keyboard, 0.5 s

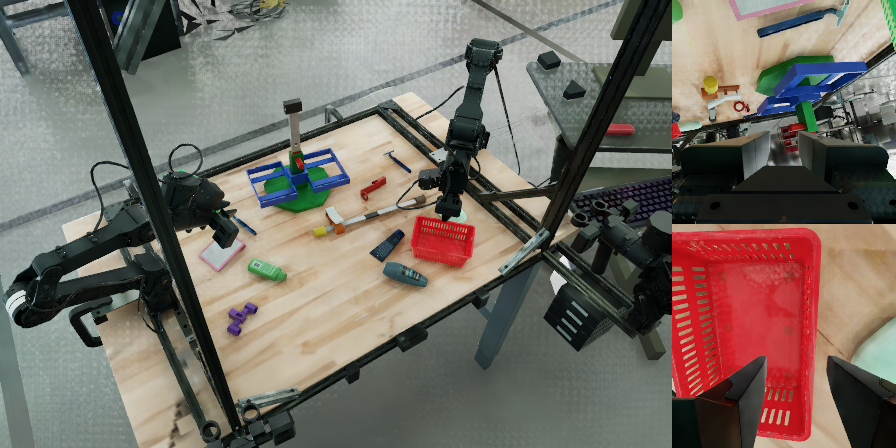R 281 946 892, -5 98 -17, 26 18 95, 34. L -258 883 851, 55 49 68, -68 -22 70, 23. Camera 1036, 0 74 67, 100 0 0

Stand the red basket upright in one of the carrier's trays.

R> d4 f7 w7 k1 x1 L> x1
